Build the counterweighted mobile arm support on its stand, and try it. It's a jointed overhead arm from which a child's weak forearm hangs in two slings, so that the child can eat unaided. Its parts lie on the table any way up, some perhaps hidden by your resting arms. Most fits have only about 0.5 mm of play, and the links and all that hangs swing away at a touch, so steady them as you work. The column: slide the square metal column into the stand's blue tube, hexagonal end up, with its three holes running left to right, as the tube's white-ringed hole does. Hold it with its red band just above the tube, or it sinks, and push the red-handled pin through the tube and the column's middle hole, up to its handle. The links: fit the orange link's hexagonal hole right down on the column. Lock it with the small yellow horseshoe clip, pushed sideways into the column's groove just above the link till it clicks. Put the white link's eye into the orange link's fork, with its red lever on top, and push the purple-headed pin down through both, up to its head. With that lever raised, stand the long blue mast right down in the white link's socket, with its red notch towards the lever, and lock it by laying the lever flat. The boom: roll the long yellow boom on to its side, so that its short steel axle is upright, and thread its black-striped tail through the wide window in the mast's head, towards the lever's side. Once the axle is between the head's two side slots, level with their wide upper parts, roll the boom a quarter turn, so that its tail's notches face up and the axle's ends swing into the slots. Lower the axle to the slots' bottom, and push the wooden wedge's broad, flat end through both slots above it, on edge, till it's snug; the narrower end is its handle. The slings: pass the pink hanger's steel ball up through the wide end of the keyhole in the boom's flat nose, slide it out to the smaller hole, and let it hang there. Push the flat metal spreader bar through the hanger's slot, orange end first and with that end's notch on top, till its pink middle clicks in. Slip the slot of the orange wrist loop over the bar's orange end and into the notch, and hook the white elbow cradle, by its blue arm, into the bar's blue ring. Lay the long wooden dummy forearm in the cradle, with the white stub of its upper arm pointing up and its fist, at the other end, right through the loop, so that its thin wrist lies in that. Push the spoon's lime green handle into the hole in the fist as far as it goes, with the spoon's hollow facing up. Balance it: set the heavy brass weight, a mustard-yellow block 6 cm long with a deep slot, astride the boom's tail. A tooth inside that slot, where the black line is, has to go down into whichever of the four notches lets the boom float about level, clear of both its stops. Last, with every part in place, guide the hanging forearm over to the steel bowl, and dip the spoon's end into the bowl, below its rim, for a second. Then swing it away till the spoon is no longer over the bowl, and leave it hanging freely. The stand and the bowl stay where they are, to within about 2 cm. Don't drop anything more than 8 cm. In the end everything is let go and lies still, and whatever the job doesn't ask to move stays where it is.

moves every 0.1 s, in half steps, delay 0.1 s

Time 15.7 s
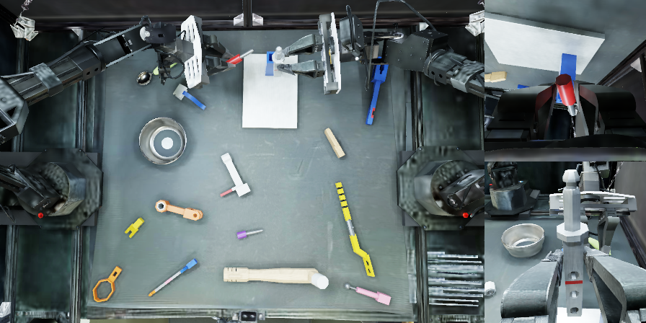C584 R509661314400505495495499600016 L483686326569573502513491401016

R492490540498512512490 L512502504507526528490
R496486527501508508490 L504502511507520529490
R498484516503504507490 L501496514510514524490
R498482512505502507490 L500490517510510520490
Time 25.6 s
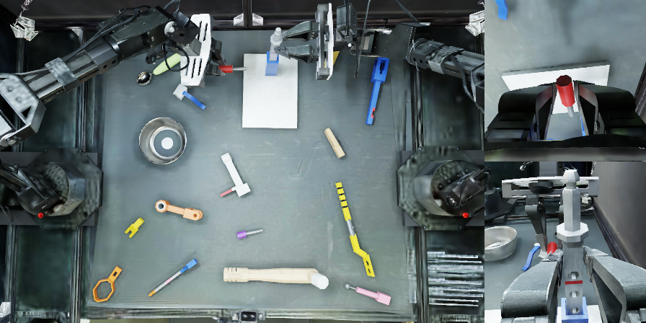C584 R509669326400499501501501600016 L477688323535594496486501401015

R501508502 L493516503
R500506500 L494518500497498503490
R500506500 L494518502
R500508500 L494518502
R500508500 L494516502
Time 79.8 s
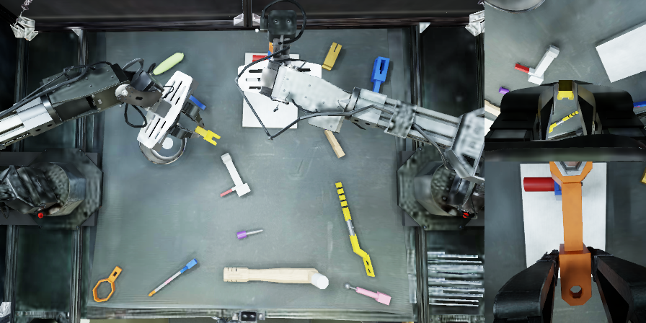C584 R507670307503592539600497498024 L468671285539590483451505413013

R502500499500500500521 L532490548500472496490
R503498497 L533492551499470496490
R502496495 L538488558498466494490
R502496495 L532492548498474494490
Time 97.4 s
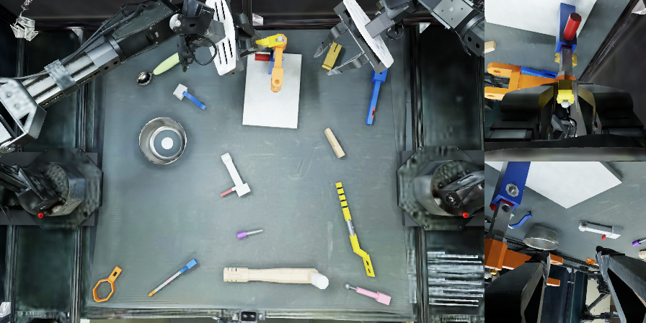C584 R532666316439575473558518420038 L498667328564576511519498402013

R518492519492530535500
R495492519490532534500
R475494518487532531500
R455500518481534527500
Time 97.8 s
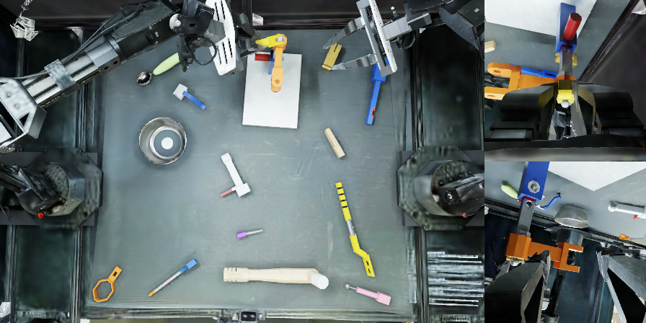C584 R535665321421559483537524410038 L498667328564576511519497402013

R444508516477534524500
R440518511474532521500
R444522511472532517500
R451528513472532516500
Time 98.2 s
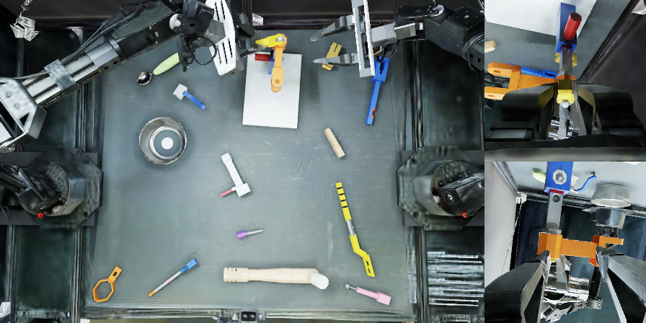C584 R527666325411545495514516402038 L498667328564576511519497402013

R456532513472532511500
R454534508475524508500
R454530503483516505500
R467522498489508504500
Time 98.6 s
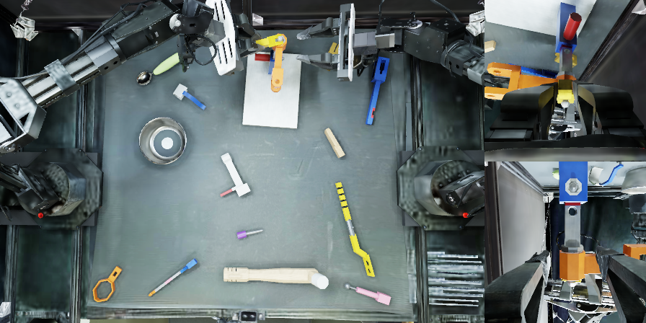C584 R520671329409540505495502400038 L498667328564576511519497402013

R469514497494504502500
R470510499
R469508497
R470502495
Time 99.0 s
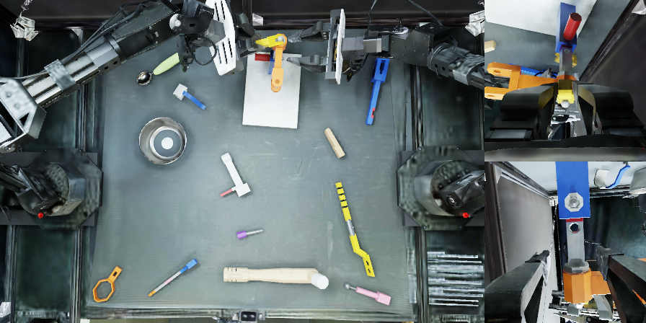C584 R516675329409540507491498400038 L498667328564576511519497402013

R475500497
R475500497
R475500497
R477498496
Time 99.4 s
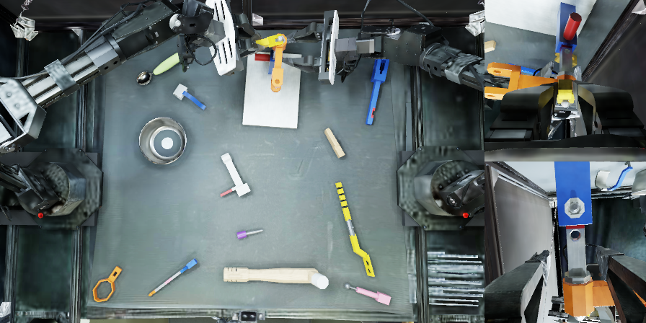C584 R513676330409540507491498400038 L498667328564576511519497402013

R479498495
R483498494
R485496495
R487494494
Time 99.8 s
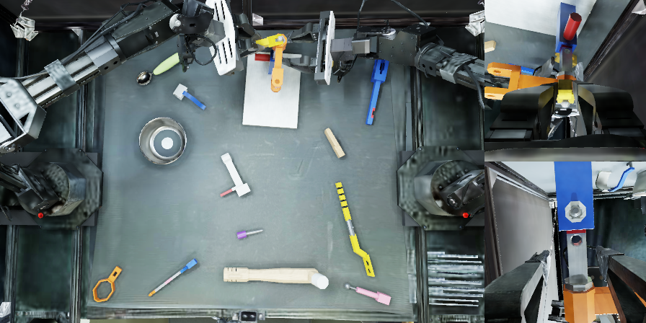C584 R511677330409540507491498400038 L498667328564576511519497402013

R490494496
R489494494
R489494494
R491496495
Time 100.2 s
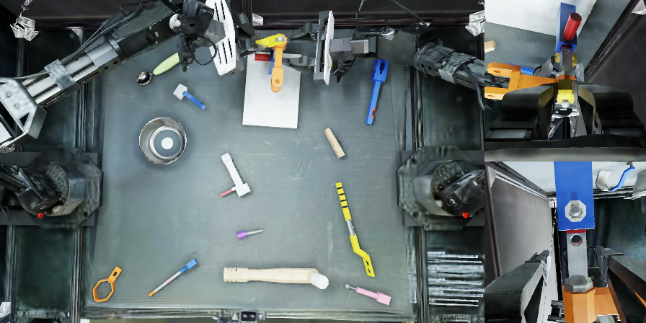C584 R511677330409540507491498400038 L498667328564576511519497402013

R494496496
R494496496
R495496498
R494494496
R495494498
R495496498
R495496498
R496496495
R496498495
R496496495
R496498495
R496498495
R496498495
hold
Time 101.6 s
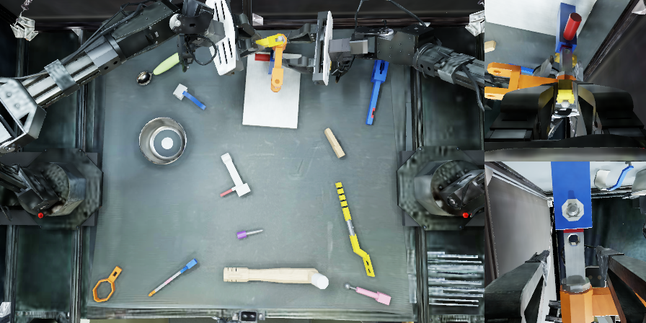C584 R510676329408540507492498400038 L498667328564576511519497402013

hold
hold
R498498501500500500462
R498498501500500500462
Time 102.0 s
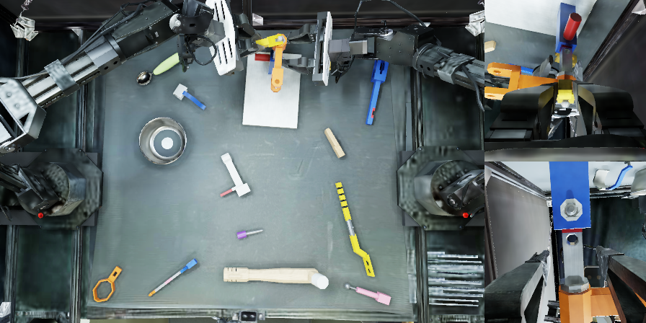C584 R510676329408540506492498400031 L498667328564576511519497402013

R501498502500500500477
R501498502500500500485
R500500500500500500485
R501500502500500500485
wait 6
R497498499 L503498501
R496496495501498502490 L504494500499498498490
R490494491 L509490501500498496490
R489494489499496503490 L512486502
R486492486 L515484500502498493490
R483492483500494504490 L520480501502498493490
R482492481501494504490 L524482501502498493490
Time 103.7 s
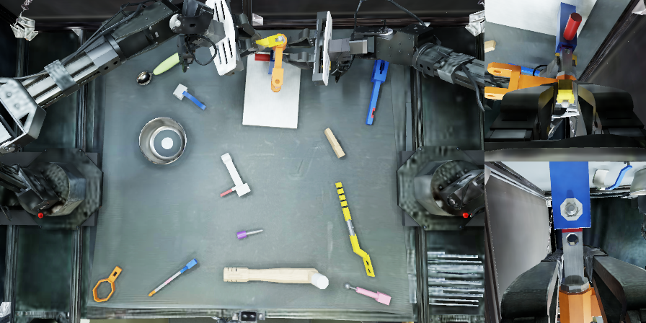C584 R510676329408540506493498400016 L498667328564576511520497402013

R482492481501494502490 L526482500502498493490
R482490481501494502490 L527482504502498493490
R480492482501494502490 L531480503503500492490
R480490482501494504490 L530482501503500492490
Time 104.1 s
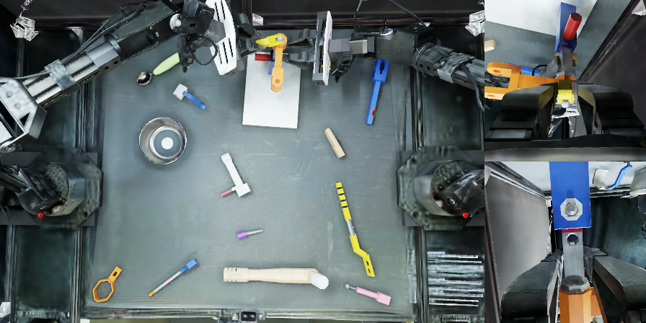C584 R510676329408539506493498400016 L499667328564576511520497402013

R482492481501494504490 L530482501503498492490
R483492483501494502490 L526484500502500493490
R486494486 L522488502502500493490
R489496489501498502490 L520492501502500495490
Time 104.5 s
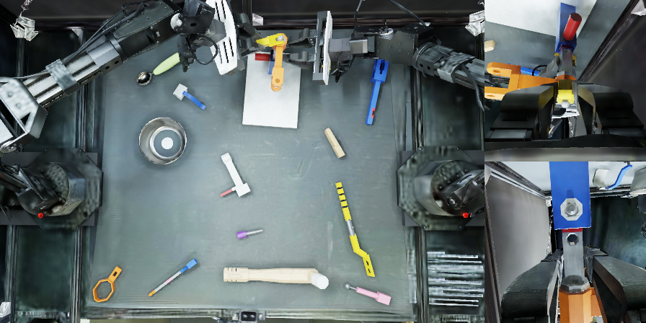C584 R510676329408539506493498400016 L499667329564576511520497402013

R493498494 L515494500501500497490
R497498497500500500490 L512498502
R497498497 L511498500
R498498501 L511500500502502499490
L511502500
L511500500
L511500500
L511498500
L511498500
L511502500
L511500500
L511498500
L511500500
L511498500
L511500500
L511502500
L511500500
L511498500
L511500500
L511498500
L496502501500500500490
L484504504499498503490
L476506505
L480506508
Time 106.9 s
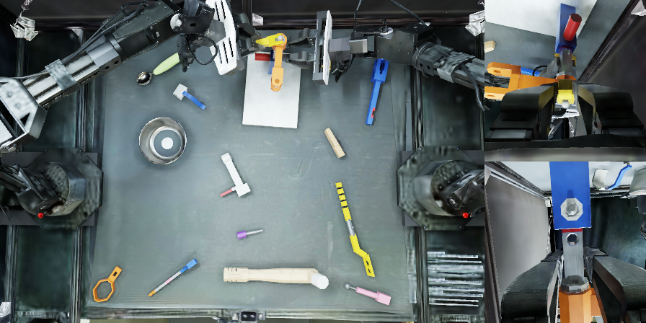C584 R510676329408540505493498400016 L498667328564576511520497402013

L490502506500498504490
L498498505500500504490
L505496502498502505490
L509496505500502504490
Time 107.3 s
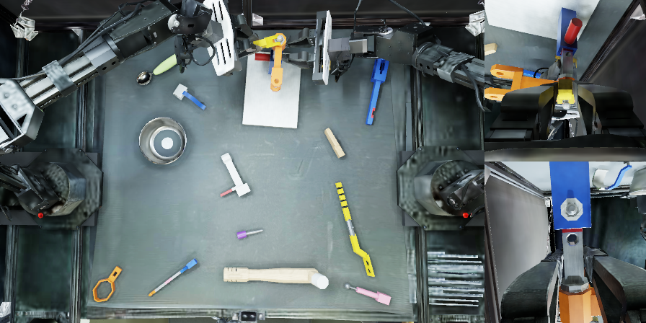C584 R510676329408540505493498400016 L497667328562578510520497402013

L509494505497500510490
L506492504498500516490
L504490505498500516490
L504492505498500516490
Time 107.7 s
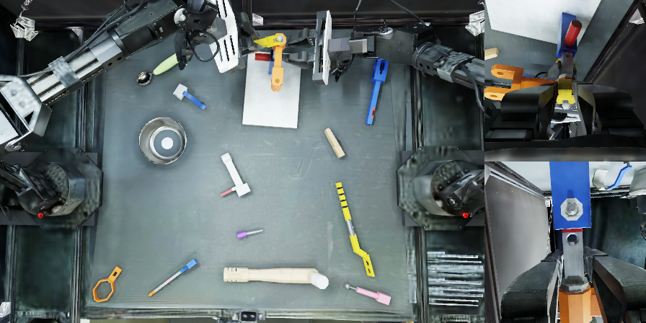C584 R510676329408540505493498400016 L497666328557582508520496402013

L504494505498500512490
L503494503501500508490
L503496503
L505496502
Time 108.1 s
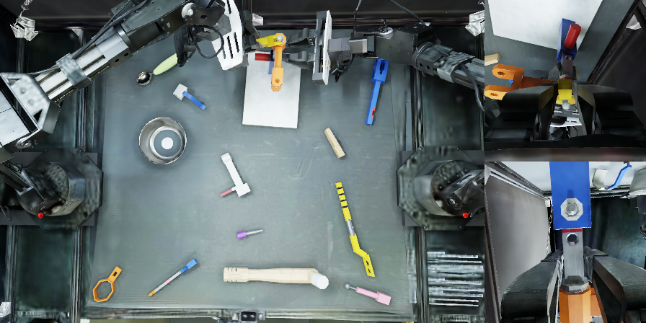C584 R510676329408540505493498400016 L497665328551586507520496402013

L503496503
L505498502
L505498502
L505498502
L505498502
L505498502
L505496502
L504496500
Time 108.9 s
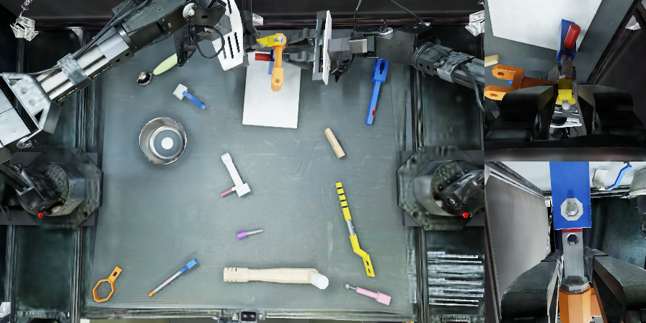C584 R510676329408540505493498400016 L497665328550586508520497402013

L503496503
hold
L503498501
L503496503
L503496503
L503496503
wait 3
R499498496 L505494502
R495496493 L509492501500500496490
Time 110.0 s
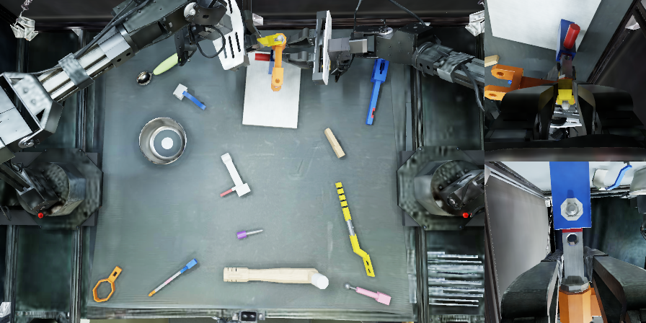C584 R510676329408540505493498400016 L497665328550586508520497402013

R492498490501498502490 L511492500
R489496487 L513490499502500493490
R488496485 L515488500502500493490
R485494484501496502490 L516488498501500491490
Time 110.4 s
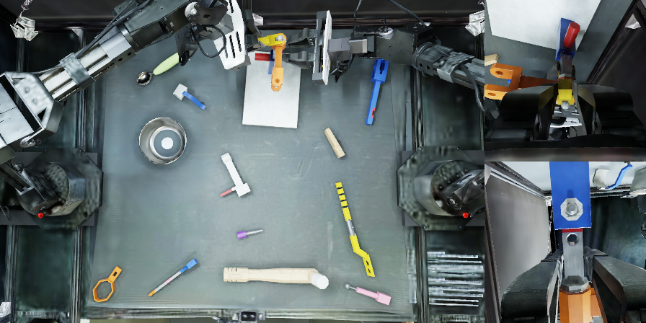C584 R510676329408539506493498400016 L498665329551586508520497402013

R484494481 L519488499501500491490
R483494479501494502490 L521486498502500488490
R484494481501494502490 L523484497502500488490
R484494481501494502490 L523484497502500488490
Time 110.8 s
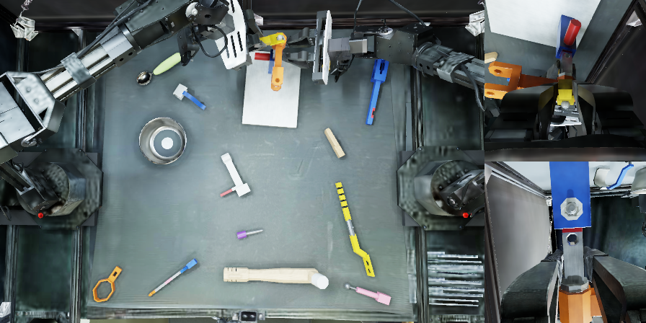C584 R510676329408539506492498400016 L499665329552585508521497402013

R483492479501494502490 L519482499502500488490
R483494479501494502490 L521482498504500488490
R482494477501492502490 L518482497502500488490
R482494477501492502490 L519482494502500488490
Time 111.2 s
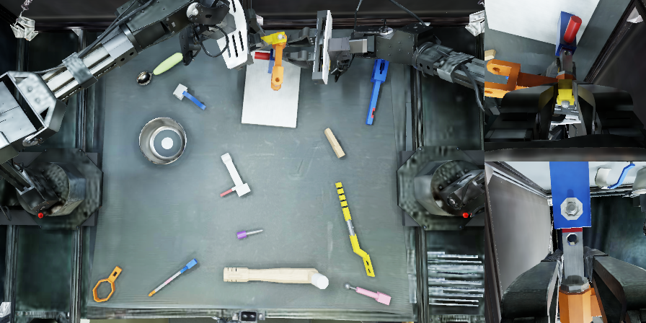C584 R510676330408539507492498400016 L500666330553584509521497402013

R485496478501492502490 L516482492501500491490
R486496480501494502490 L514484492501500491490
R489496483 L509488494502500493490
R492498486502496499490 L504492494500500496490
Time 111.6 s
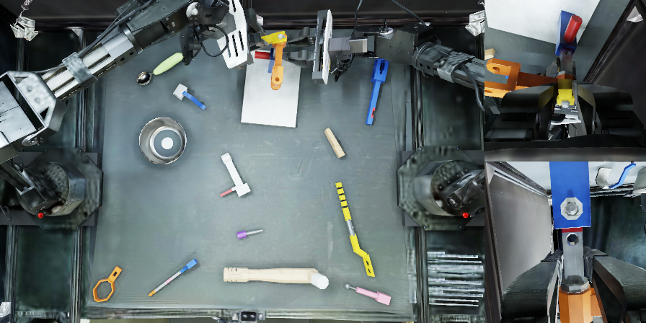C584 R510676330408539507492498400016 L500666330554584509521497402013

R496500489 L502492493
R498502490 L500496494499500498490
R500502494502498499490 L498498494500500500490
R500502494 L498498494
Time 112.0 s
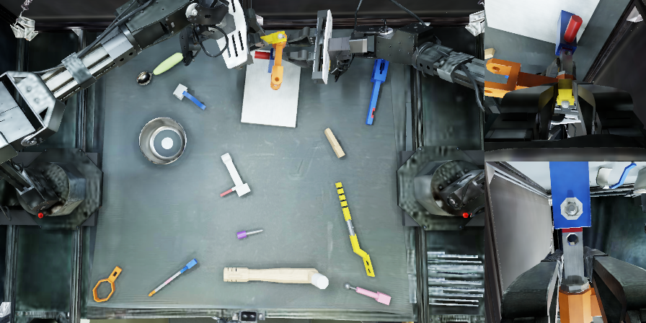C584 R510676330408539507491498400016 L500666330554584509521497402013

R502502493 L498496494
R501502491 L498496494
R502502493 L498496494
R500502494 L498496494
R500502494 L497496493
R500502494 L498496494
R500502494 L498498494
R502502493 L498496494
R500502494 L499496496
R500502494 L499496496
R500502494 L499496496
R500502494 L499496496
R500502494499498498526 L499496496500502500526
R500502494499498498526 L499498496500502500526
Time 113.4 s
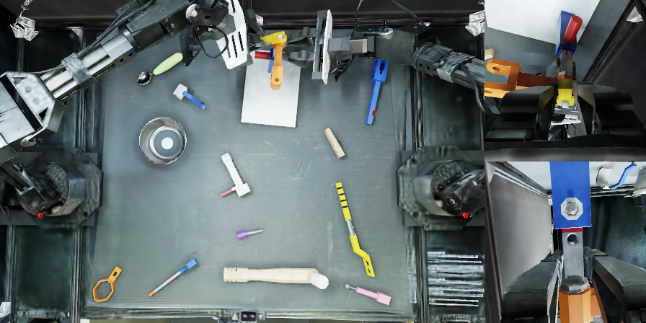C584 R510676330408539507492499400018 L500666330554584509521497402015

R500502496499498498521 L497498497500500500521
R504502499 L494496502
R504502500 L492496507
R504502500 L492494507
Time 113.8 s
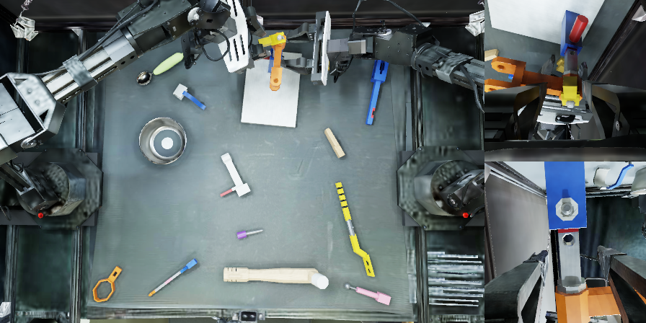C584 R509676329408539506492499400041 L501666328554584508520497402038

R504502500 L493492509
R506500500 L490492508
R511498500 L488490509
R526490500 L479474506
R541486501 L470460505
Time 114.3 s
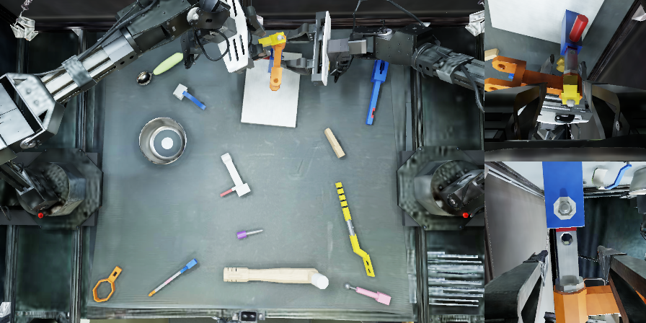C584 R509676328408539505494499400041 L500665328554584508520497402038

R556484501 L467450502504502500500
R563484501 L464446506506504500500
R548492501497502499505 L474456504515514500506
R532498500497502499505 L484464502522520500506
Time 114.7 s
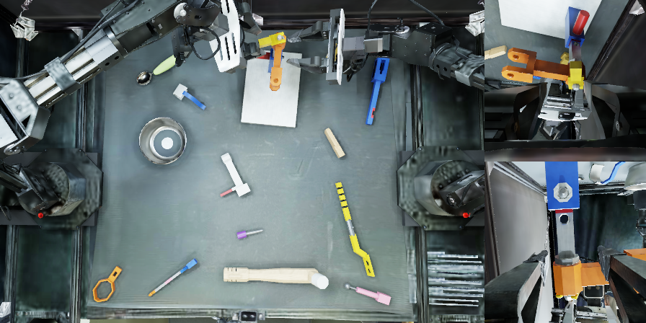C584 R517672328408539506494499400042 L498657325555583508515499401039

R517504500 L496476500526526500500
R513506499 L505478496530530499500
R512506502 L511480489532532500500
R510506503 L512480487532532500500
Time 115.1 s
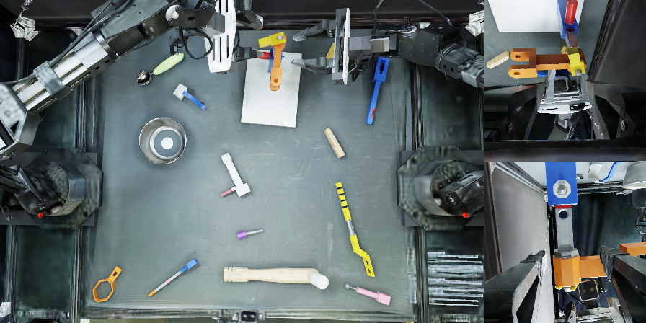C584 R519671328408539505494499400045 L498652324557581512499515401043

R510506504 L512480487532532500500
R510506504 L511480489532532500500
R510506504 L511478489532532500500
R510506504 L509478490533532502500
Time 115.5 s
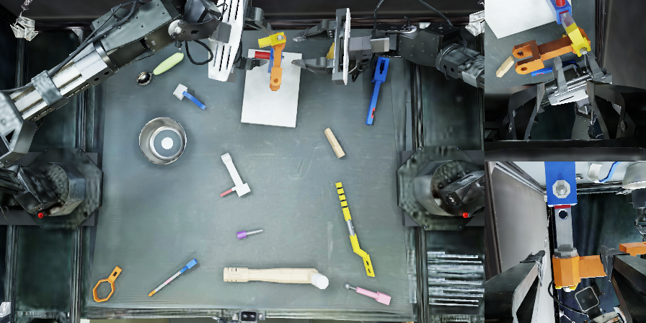C584 R519671328408539505494499400045 L502649321561578515478534408043

R510506504 L508478488533530502500
R508504503 L510478487535530501500
R504504500 L510478487535530501500
L510478487535530501500
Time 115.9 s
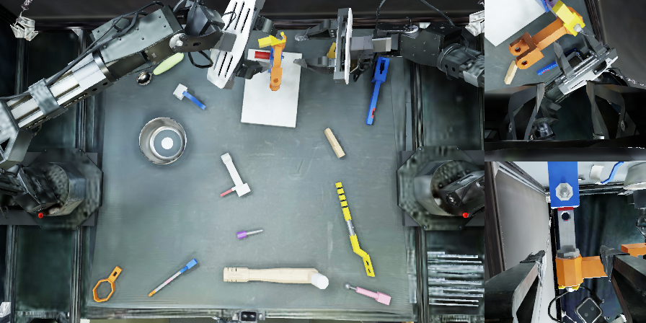C584 R520672328408539506493498400045 L506644317563575518461551423043

L508478488535530501500
L508476488537530500500
L508476488537530500500
L509476486537530500500
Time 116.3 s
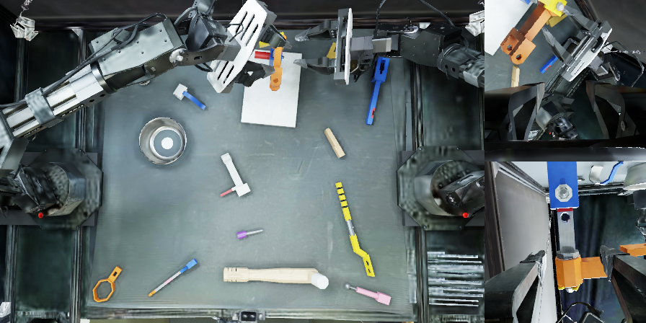C584 R520672328408539506493498400045 L509640312567571520448565444043

L510476487537530500500
L509476486537528500500
L507476486538528502500
L507476486539528502500
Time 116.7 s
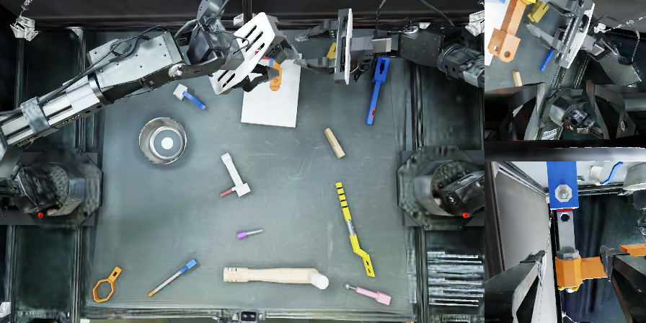C584 R520672328408539506493498400045 L512636307571567522440574470043

R500496500 L507476486539528502500
R501492502501498502500 L507472486539528500500
R505464507503494503500 L507474486539526500500
R511440511504490505500 L507474486539526502500
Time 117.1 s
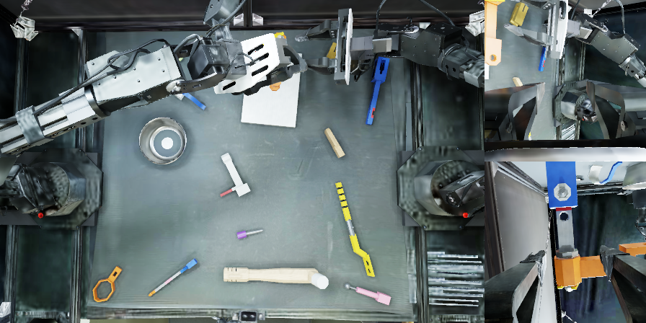C584 R520671328408539505494498400045 L515631302575562523437577498043

R517418517509488505500 L506478489535522501500
R523414515510486503500 L503480492530520501500
R525412514509486501500 L502482493528516500500
R517436510507490502500 L500490500520510501500
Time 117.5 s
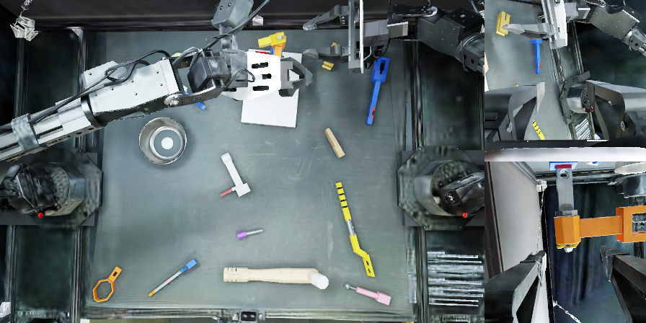C584 R523659329407537499500499400045 L516627297578558523438575522043

R521440505509488494500 L501484497524514501500
R529432502509484490500 L504482494530518501500
R526436500510486492500 L502482495528514500500
R507458491513482489500 L503480490530516499500
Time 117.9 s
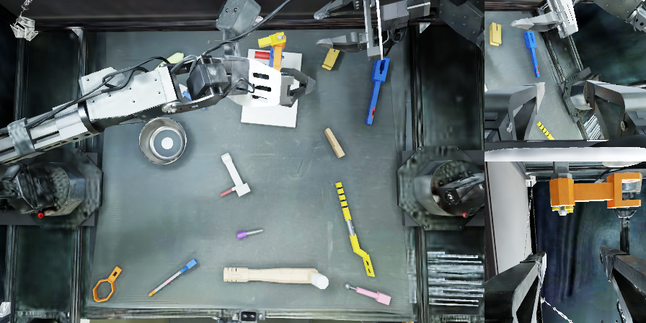C584 R528649329409541493508501400045 L517624294580554524441571537043

R487474479516474485500 L504476488537520500500
R464488465518464484500 L505472485540524499500
R449498453520458486500 L505474481543524500500
R443512449518458486500 L505472481542522498500
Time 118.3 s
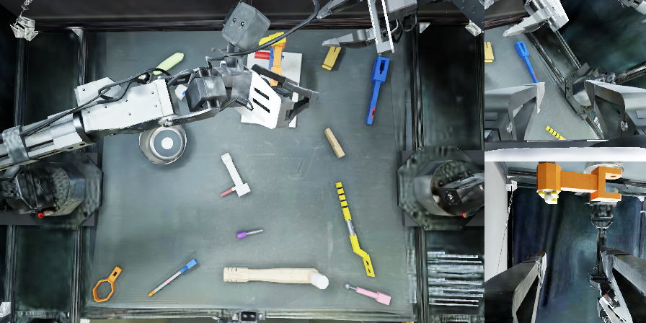C584 R526645325414549483524508403045 L519620289584549523447561559043

R443516449518458484500 L505472479542522498500
R446518450519458484500 L505472479542522498500
R448518450520456486500 L503472481542522498500
R450518449521456487500 L505472479542520498500
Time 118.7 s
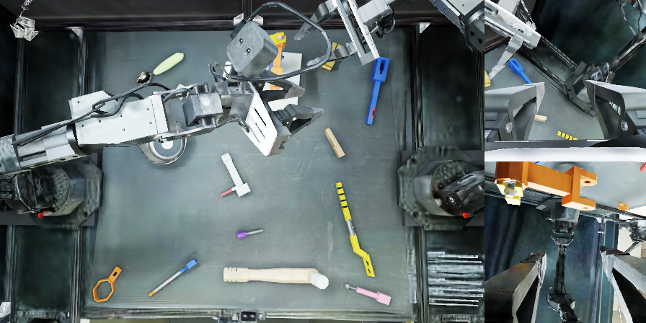C584 R517647315426559468548514413045 L520616282588543522458545579043

R452518450521458487500 L505470479542520498500
R455518451523458487500 L505472479544520498500
R457520450523458487500 L502472478544520498500
R457518450523458487500 L502472478543518496500
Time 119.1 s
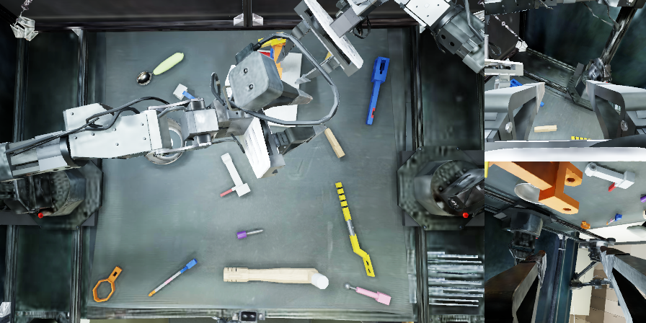C584 R510650305440569459569519430045 L520611276591536520471523593043

R457518452523458487500 L501472476543518496500
R470512469516472492500 L502480488529510497500
R474510472515474494500 L499484492525508497500
R475510475515474494500 L500484494527508498500
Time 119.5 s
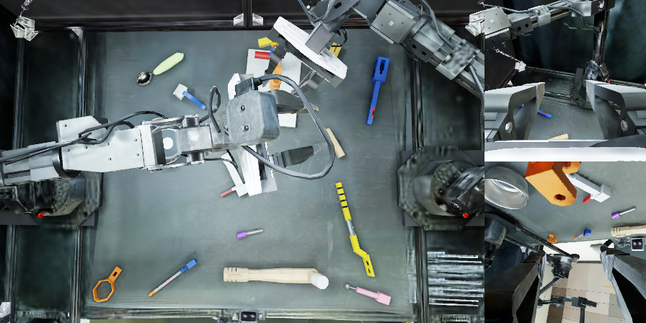C584 R505653297455577456583519448045 L520607270594530518480503598043

R472510472515474494500 L501482491529510497500
R477508479511482496500 L500490496519506499500
R480506482510484498500 L501492497516504498500
R482504488510486498500 L500492500514504499500
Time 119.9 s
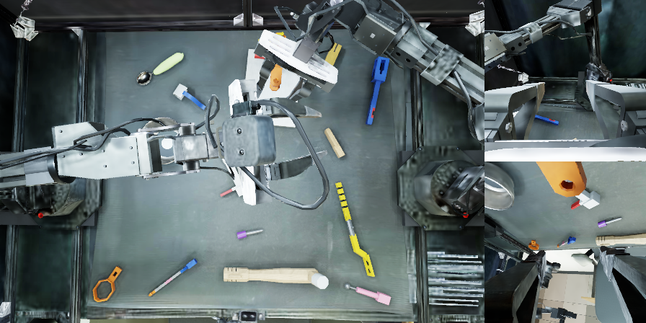C584 R503654292463582456590519460045 L520605267595526516486491599043

R481506486510486498500 L500492500516504498500
R481506484508484499500 L500494500514504499500
R481506486508486499500 L502496499514504499500
R481504486510486498500 L500494500514504499500
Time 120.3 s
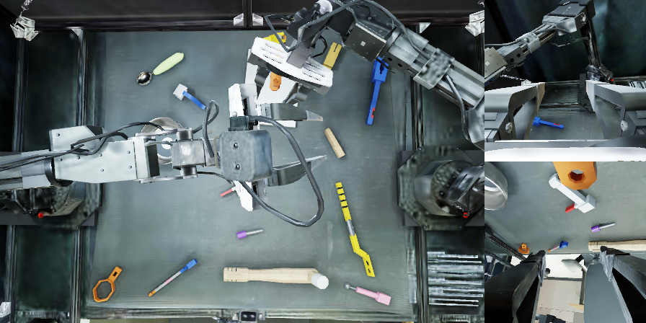C584 R502655290468584457592519467045 L520603265596524515489482598043

R482502488508488499500 L501494502513502499500
R486502491506490500500 L500496504508500499500
R488502498503494501500 L501500508
R489500500 L502500510
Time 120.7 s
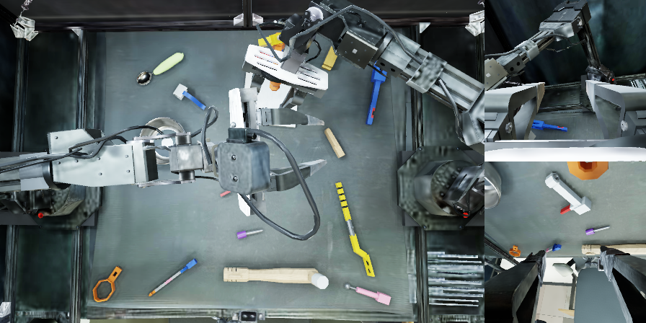C584 R501655288471586458594518472045 L519603264596523514491477597043

R489500500 L503502512
R489500500 L503504512
R489500500 L503502512
R489500500 L503502512
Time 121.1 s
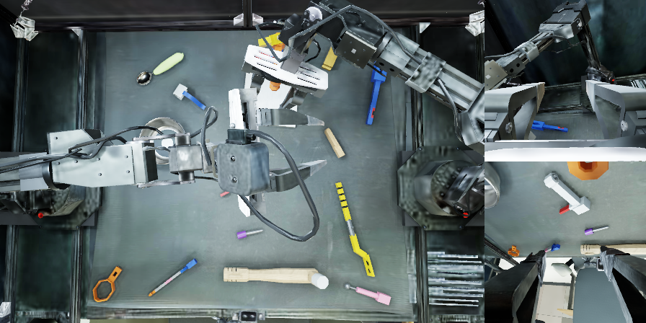C584 R500656288472586458595518473045 L519602264596522514491477597043

R491500499 L503502512
R495500498 L502504510
L501502508
L501504508
